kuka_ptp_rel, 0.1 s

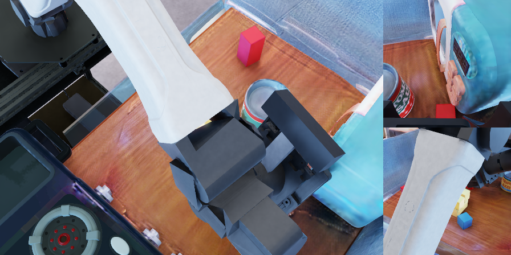R joints -10 129 97 -48 -55 -79, 466 37 26, 24 79 -57, 96 -27 2, 49. Camera 491 -186 552, -30 34 -89, 75 66 0

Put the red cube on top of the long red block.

PTP_REL {A1 0.03, A2 0.02, A3 0.04, A4 0.06, A5 0.00, A6 0.07}
GRIP(50.0)
